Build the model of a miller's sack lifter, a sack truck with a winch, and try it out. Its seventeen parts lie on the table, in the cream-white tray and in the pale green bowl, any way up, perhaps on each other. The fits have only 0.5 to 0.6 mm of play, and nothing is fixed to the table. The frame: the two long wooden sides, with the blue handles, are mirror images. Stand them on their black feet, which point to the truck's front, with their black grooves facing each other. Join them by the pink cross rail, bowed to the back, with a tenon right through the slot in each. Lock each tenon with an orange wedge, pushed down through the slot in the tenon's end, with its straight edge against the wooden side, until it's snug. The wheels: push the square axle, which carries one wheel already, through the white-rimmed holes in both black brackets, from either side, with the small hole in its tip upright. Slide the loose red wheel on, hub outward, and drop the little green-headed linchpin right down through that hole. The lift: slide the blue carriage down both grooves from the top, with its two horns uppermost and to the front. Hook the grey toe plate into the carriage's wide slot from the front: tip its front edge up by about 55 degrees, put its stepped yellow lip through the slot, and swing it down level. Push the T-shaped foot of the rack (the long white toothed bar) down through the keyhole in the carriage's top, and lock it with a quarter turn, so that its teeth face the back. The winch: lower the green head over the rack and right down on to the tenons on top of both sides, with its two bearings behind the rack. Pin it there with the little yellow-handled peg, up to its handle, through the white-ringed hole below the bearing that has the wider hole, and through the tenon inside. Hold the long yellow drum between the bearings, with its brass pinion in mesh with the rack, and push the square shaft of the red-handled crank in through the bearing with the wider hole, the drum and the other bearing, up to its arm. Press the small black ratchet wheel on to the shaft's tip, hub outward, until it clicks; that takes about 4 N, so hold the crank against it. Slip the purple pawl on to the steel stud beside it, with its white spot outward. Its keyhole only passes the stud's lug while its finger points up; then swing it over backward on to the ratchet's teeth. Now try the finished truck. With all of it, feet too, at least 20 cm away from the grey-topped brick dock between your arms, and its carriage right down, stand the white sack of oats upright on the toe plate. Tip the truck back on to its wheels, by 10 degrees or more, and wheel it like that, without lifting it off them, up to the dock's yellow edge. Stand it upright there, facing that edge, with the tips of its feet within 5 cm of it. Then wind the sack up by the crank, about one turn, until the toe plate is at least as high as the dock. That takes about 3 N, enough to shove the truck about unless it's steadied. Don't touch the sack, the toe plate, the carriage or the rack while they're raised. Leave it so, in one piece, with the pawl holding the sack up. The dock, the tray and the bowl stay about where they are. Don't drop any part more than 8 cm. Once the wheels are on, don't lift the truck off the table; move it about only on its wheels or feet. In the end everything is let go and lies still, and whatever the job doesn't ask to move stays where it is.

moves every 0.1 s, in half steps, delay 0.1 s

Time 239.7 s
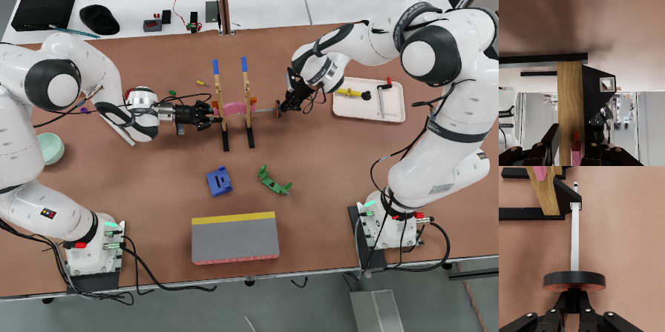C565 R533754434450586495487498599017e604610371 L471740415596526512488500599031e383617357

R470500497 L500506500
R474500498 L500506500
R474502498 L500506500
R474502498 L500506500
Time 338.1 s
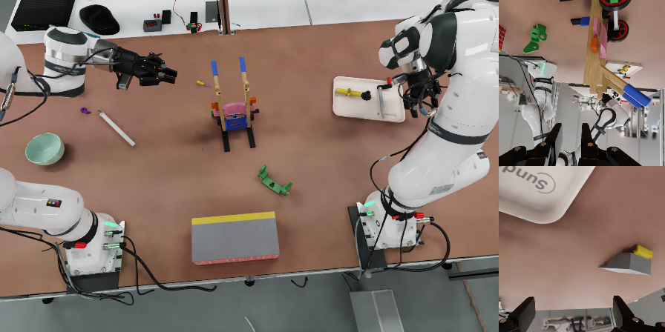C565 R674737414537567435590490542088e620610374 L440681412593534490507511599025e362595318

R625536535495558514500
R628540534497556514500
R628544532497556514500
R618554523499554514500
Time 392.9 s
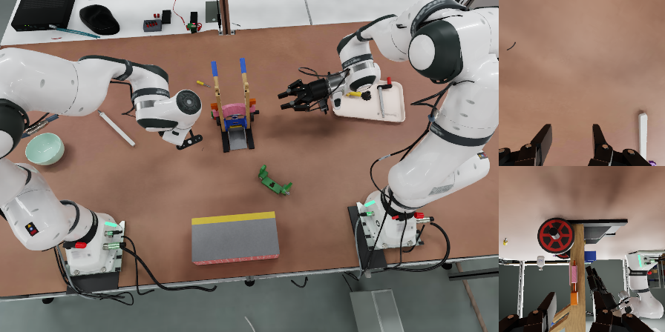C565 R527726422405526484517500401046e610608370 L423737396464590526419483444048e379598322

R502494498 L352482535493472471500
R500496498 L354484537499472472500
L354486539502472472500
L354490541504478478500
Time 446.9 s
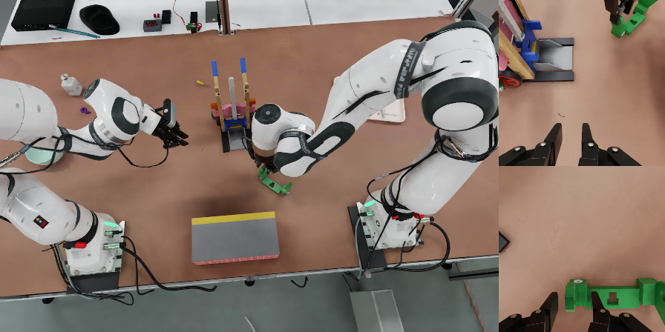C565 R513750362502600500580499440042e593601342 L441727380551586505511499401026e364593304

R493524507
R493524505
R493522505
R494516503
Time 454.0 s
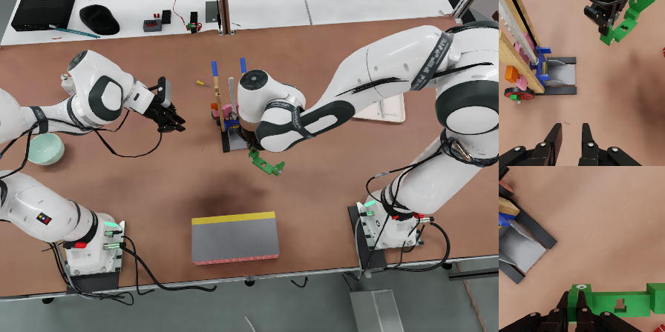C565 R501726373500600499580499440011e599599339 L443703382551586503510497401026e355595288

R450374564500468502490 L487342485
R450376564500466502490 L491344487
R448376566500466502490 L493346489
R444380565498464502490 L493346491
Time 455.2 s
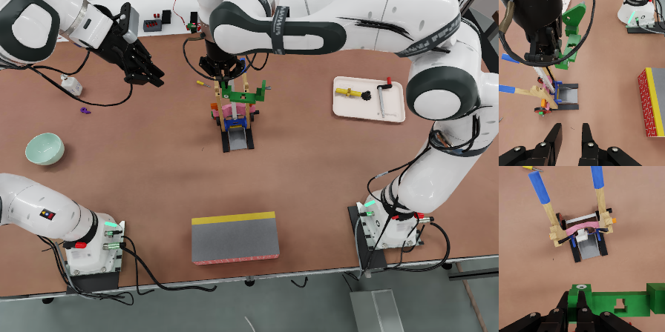C565 R479671399498600497600502493011e589605350 L442648380552585504511499401026e350601272

R431466592509474495490 L497496494
R440510585508480497490 L498496496
R453546580508482497490 L500496496
R467562571510488497490 L501498494
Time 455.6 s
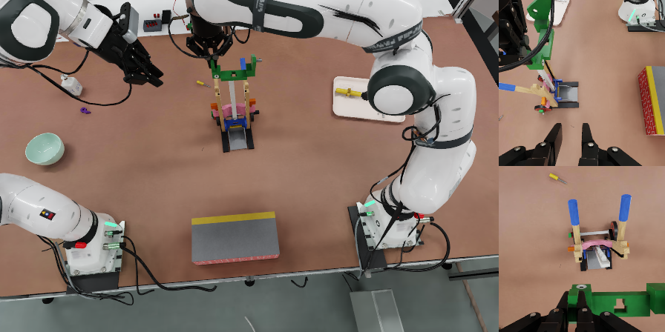C565 R471665410499600497600501509011e578616359 L441648380551586504511499401026e350601272

R481562561510494495490 L501498494
R486540545510498497490 L500500496
R487518535512500499490
R487504529514500499490 L502504498
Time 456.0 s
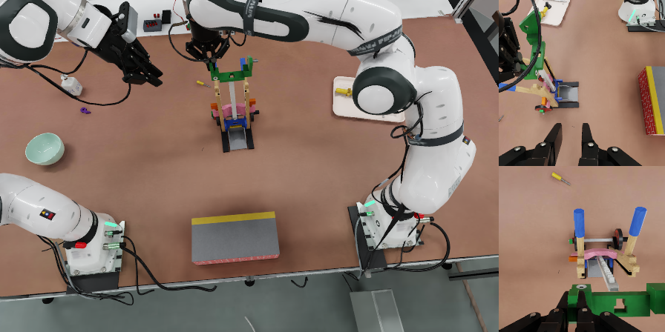C565 R469673415501600495599500514011e574622363 L441647380551586505511499401026e349601271

R490500527514500499490 L502504498
R490500527514500499490 L502504498
R490502525512500499490 L500504500
R490504521510500499490
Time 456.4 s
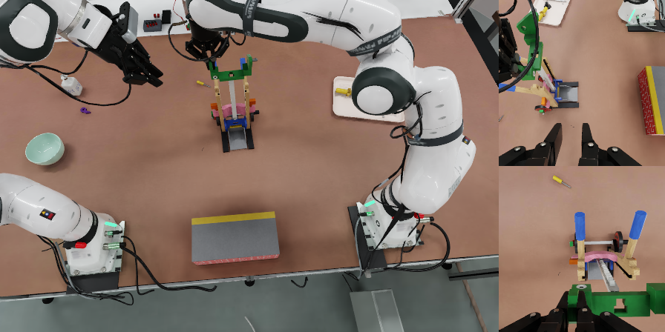C565 R469673416500600497599500514011e573622363 L441647379551586505511499401026e349601271

R491506515506502501490
R493506509
R497504506
hold
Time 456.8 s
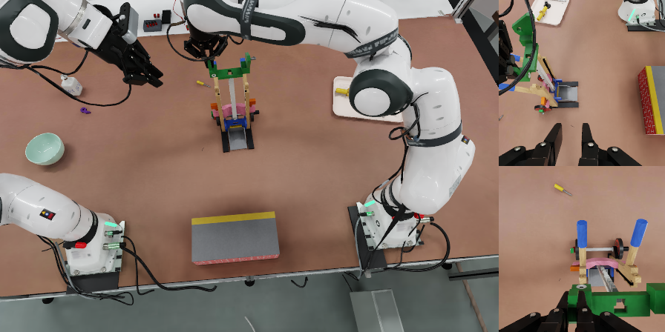C565 R468674418501600501599499514011e572623362 L441647379551586505511499401026e349601271

hold
hold
hold
hold
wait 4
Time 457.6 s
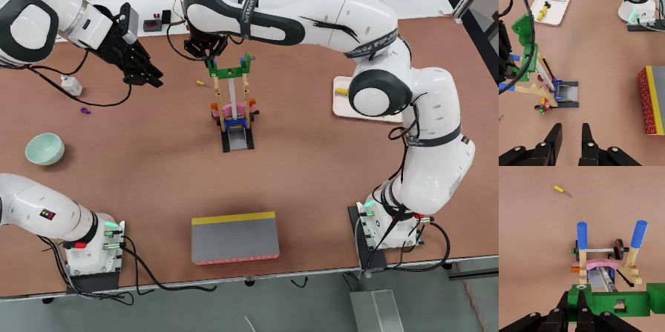C565 R468674419500600501599500514011e572623363 L441648379551586505511499401026e349601271

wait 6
R502504496
R504508496
R504512496
R504516498498498498490
R504512498
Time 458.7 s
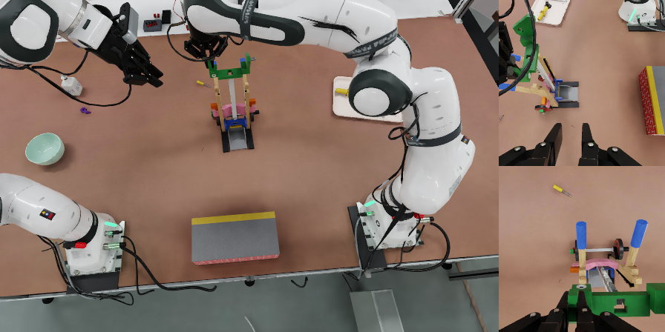C565 R468675419501600501599499513011e572623363 L441648380551586505511499401026e349601271

R502508498
R502504498
R502504498
R502504498
R502504498
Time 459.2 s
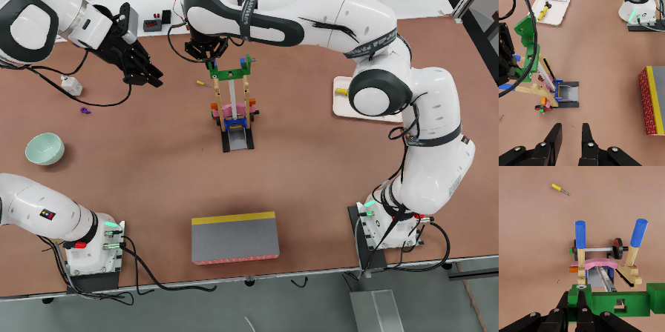C565 R468675419501600501599499513011e572623363 L441648380551586505511499401026e349601271

hold
hold
hold
hold
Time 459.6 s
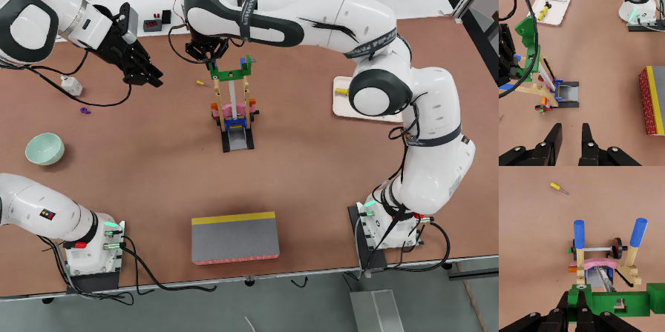C565 R468676419502600500599498513011e572623363 L441648380551586505511499401026e349601271

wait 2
R500500500
R502502500
R502504500
R502504498
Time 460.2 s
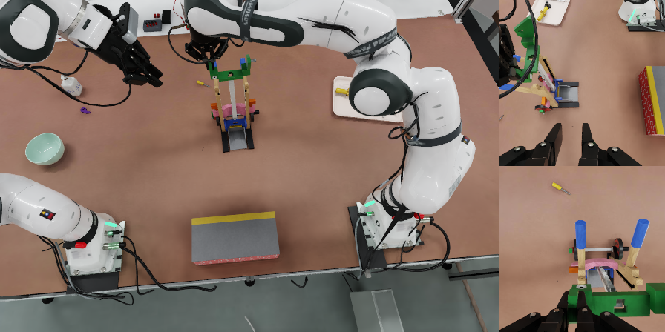C565 R468676419501600500599499514011e572623363 L441648380551586505511499401026e349601271

R502504498
R502504498
R502504498
R502504498
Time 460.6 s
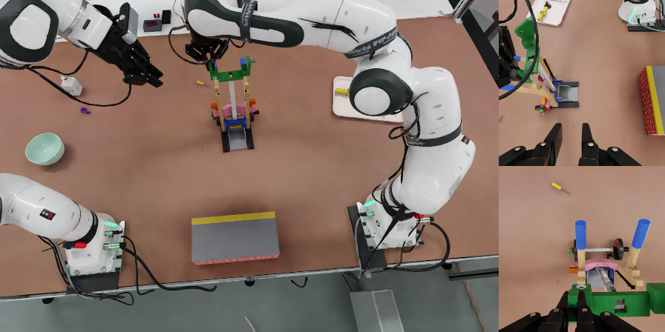C565 R468677419501600500599499514011e572623363 L441648380551586505511499401026e349601271

R502504498
R502504498
hold
hold
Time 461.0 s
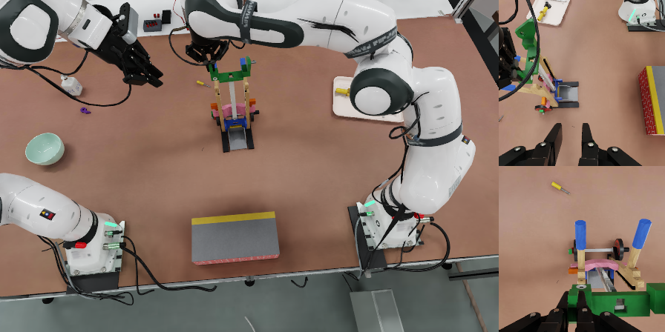C565 R468678419501600501599499514011e573623363 L441648380551586505511499401026e349601271

hold
hold
hold
hold
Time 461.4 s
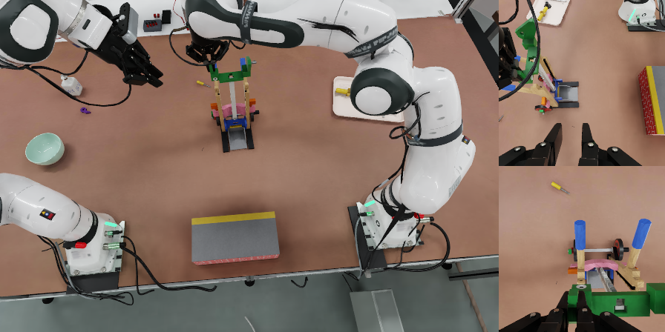C565 R468678419502600501599498514011e573623363 L441648380551586505511499401026e349601271

hold
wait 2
R498506498
R498512500
R498522500
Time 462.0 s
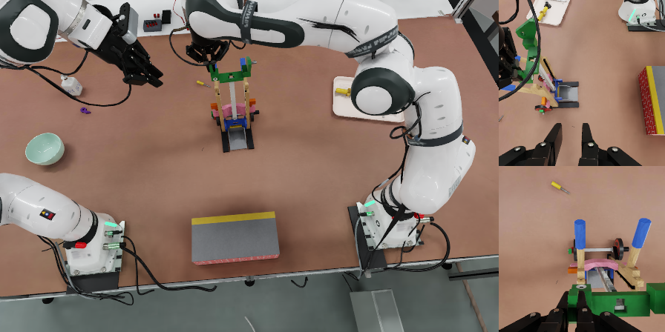C565 R468678419501600500599499514011e573622363 L441648380551586505511499401026e349601271

R500528500
R502530498
R502528498
R504524498
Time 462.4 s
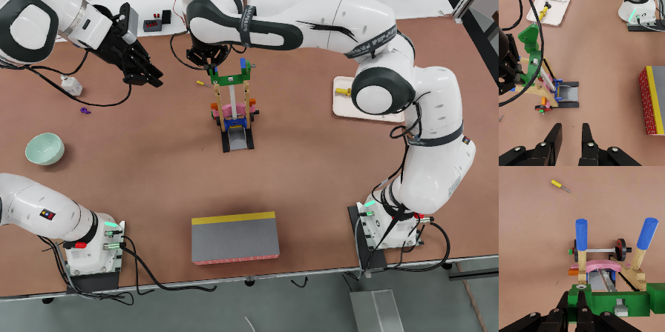C565 R468683419501600500599499515011e573622363 L441648380551586505511499401026e349601271

R504514498
R502510498
R502510498
R500514498
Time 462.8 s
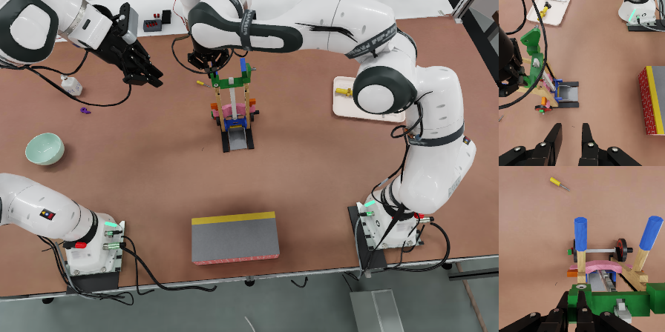C565 R468686419501600500599499515011e574622363 L441648380551586505511499401026e349601271

R500514500
R502510500
R502504500
hold
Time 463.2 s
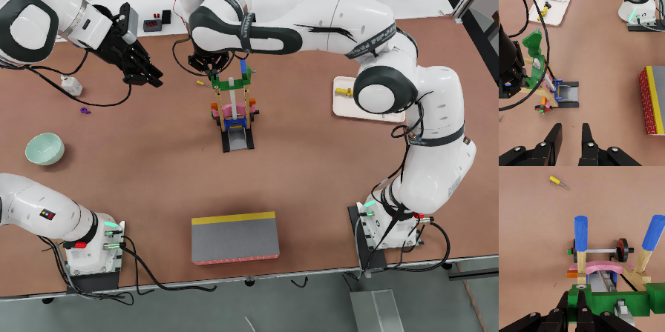C565 R468688418501600500599499515011e574621363 L441648380551586505511499401026e349601271

hold
hold
hold
hold
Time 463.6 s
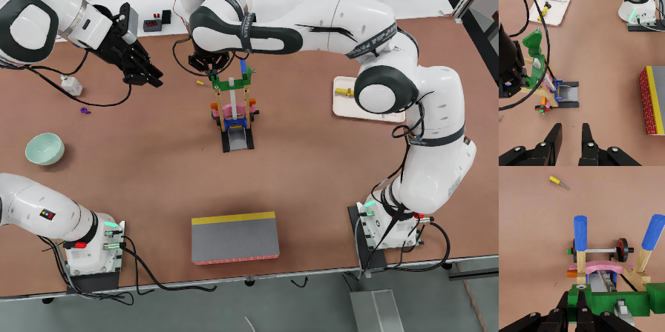C565 R468687418501600500599499515011e575621363 L441648380551586505511499401026e349601271

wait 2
R500506500
R498510500
R498508500
R498506500
hold
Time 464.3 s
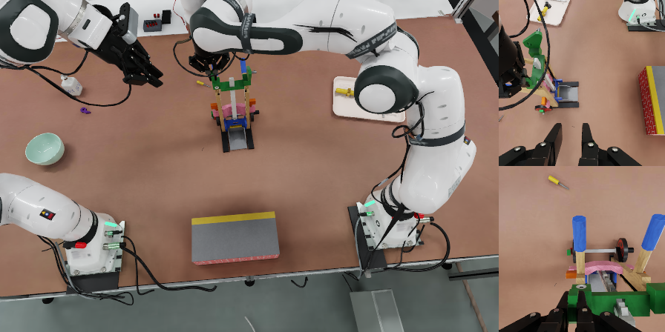C565 R469688419501600500599499514011e575621363 L441648380551586505511499401026e349601271

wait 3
R498502498
R498504498
R498506500
R498508500
R498508500
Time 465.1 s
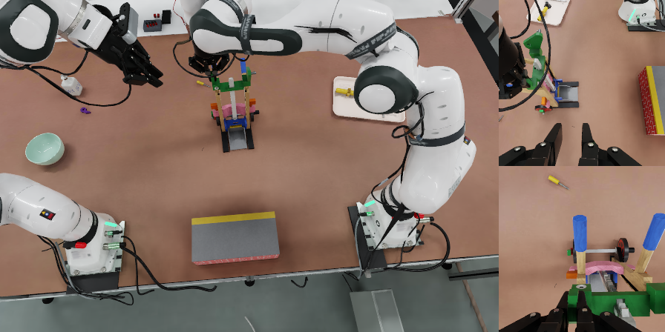C565 R468689418501600500599499514011e575621363 L441648380551586505511499401026e349601271

R498508500
R498506500
R498506500
R498508500
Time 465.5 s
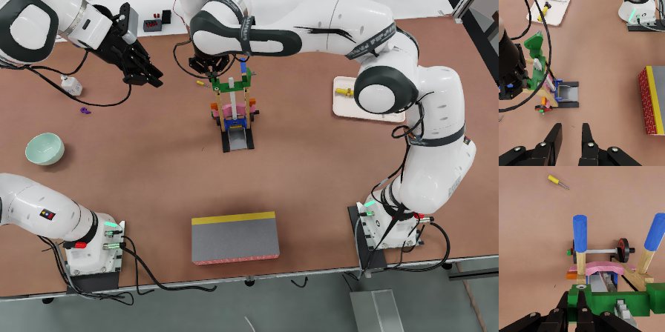C565 R468690418501600500599499514011e575621363 L441648380551586505511499401026e349601271

R498506500
R498506500
R498504500
hold
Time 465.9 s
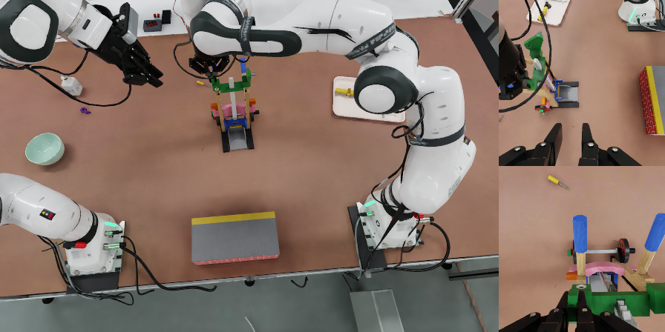C565 R468690419501600500599499514011e575621363 L441648380551586505511499401026e349601271

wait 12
R500508500
R500514500
R500514500
R500516498
R500516500
R500514500
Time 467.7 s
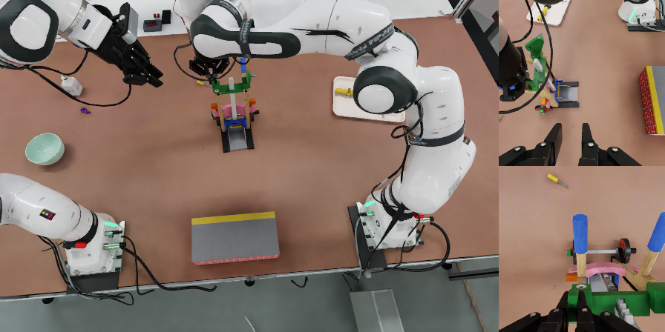C565 R468693418502600500599498514011e574621363 L441648380551586505511499401026e349601271

R500512500
R500508500
R502504500
R502504500
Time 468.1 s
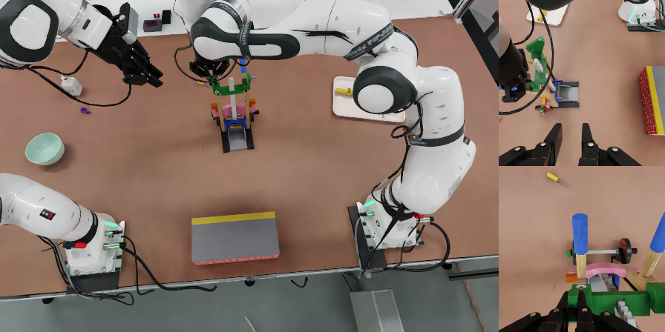C565 R468694418502600500599498514011e574621363 L441648380551586505511499401026e349601271

R502504500
R502504500
R502504500
R502504500
R502504500
R502502500 L499498528500504502518
R500502500 L497494556502506504518
R500502500 L495502598501510506516
R500502500 L496512634501512508500
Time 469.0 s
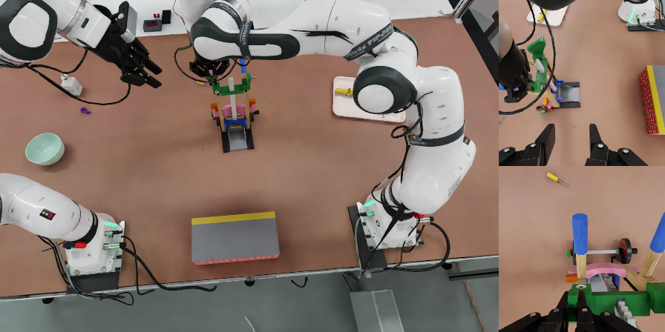C565 R468694418502600500599498514011e574621363 L441647382551586505510500400043e350600273

R502502500 L494532658501514512500
R502502500 L495548670499516514500
R502502500 L495560668499516516500
R502502500 L495566664501516516500
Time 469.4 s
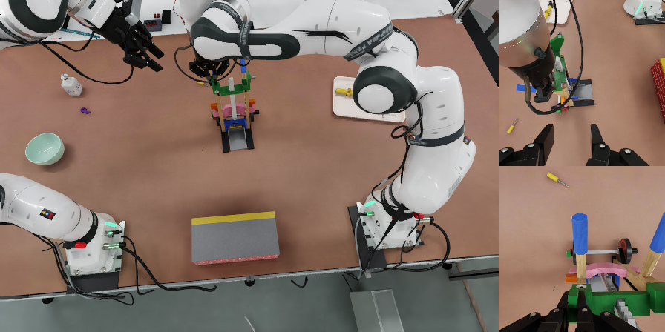C565 R468694418501600500599499514011e574621363 L439651400550587502503501400044e355595288

R502502500 L496570656501516514500
R502502500 L495574650501516514500
R502502500 L493580646503516514500
R502502500 L493584644503516514500
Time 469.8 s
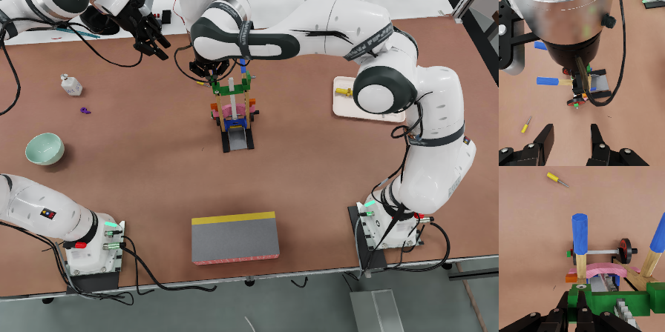C565 R468694418501600500599499514011e574621363 L437662420546589499496501400044e362594309

R502502498 L493590640503516514500
R502502500 L494594636501516514500
R502502500 L494600634501516514500
L494606632503518514500
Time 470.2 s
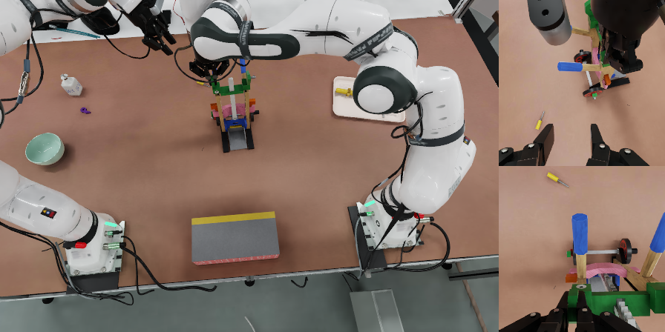C565 R468694418501600500599499514011e574621363 L436675438542591497489501401044e369598327

L495612626503518512500
L497616622503516512500
L498620616501516512500
L498622612501516512500
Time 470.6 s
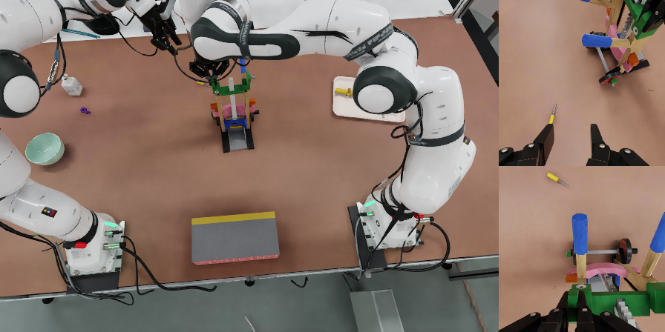C565 R468694418501600500599499514011e574621363 L435691453538592494481502402044e374606344

L499628606503518512500
L499632602503518512500
L502638593503516512500
L502642585501516512500
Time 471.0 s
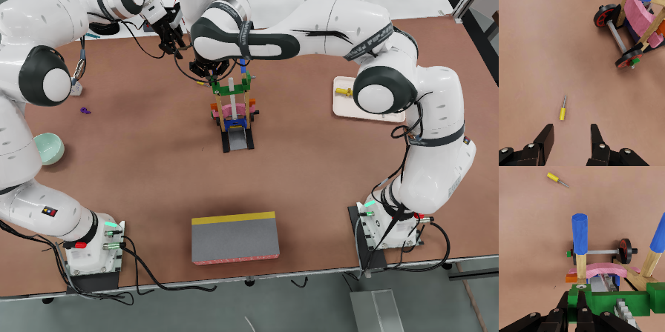C565 R468694418501600500599499514011e574621363 L435709466533594492474501403044e378618358

L505646575501516510500
L506650567503516510500
L509648553503516510500
L511644539503516508500
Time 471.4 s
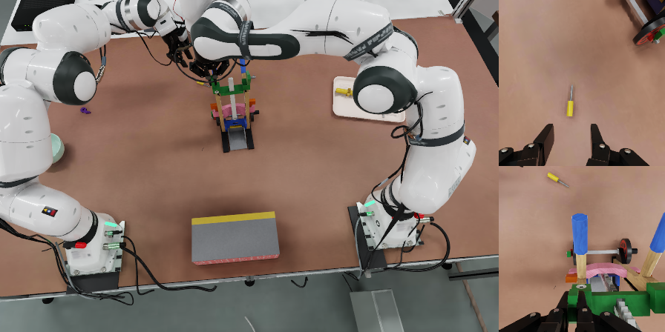C565 R468694418501600500599499514011e574621363 L435730474528596490467500406044e382632369

L516620526501512506500
L518598518502510504500
L515562513502506504500
L509534511502504504500
